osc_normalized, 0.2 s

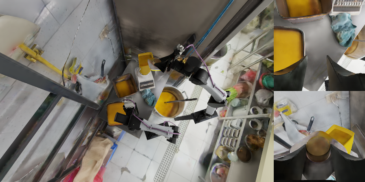R 415 152 474, 77 64 -7, 58 -74 -35, 52. L 224 386 238, 71 -20 -68, -14 -98 15, 41. Camera 98 386 1156, 25 -7 -96, -30 -95 -1

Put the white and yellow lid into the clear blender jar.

[0.039, -0.019, -0.120, -0.108, -0.120, 0.012, 0.74, -0.024, 0.075, -0.091, 0.134, 0.072, -0.016, 0.05]
